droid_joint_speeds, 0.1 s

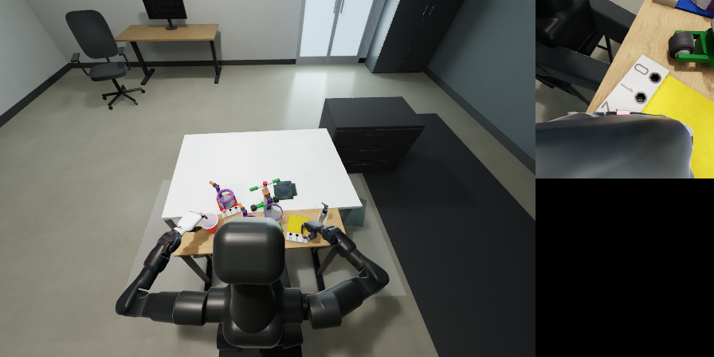R joints -33 -55 40 -9 -13 12 35, 398 -222 26, -30 56 -77, 89 46 -1, 13, tips -53 96 164, -57 129 176, -50 91 113, -69 94 108, -86 95 101. L joints -10 60 -4 -20 25 -3 -22, 406 312 137, 24 -17 -96, 85 -44 29, 45, tips -5 112 152, -4 179 160, 16 107 102, 27 112 103, 43 113 105. Camera -95 -35 1141, 63 1 -78, 2 -100 0

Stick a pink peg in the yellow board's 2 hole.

[0.01, 0.00, -0.01, -0.01, -0.02, 0.01, -0.01, 0.93, 0.000, 0.000, 0.000, 0.000, 0.000, 0.000, 0.000, 0.000, 0.000, 0.000, 0.000, 0.000, 0.000, 0.000, 0.000, 0.00, 0.00, 0.00, 0.00, 0.00, 0.00, 0.00, 0.43, 0.000, 0.000, 0.000, 0.000, 0.000, 0.000, 0.000, 0.000, 0.000, 0.000, 0.000, 0.000, 0.000, 0.000, 0.000]
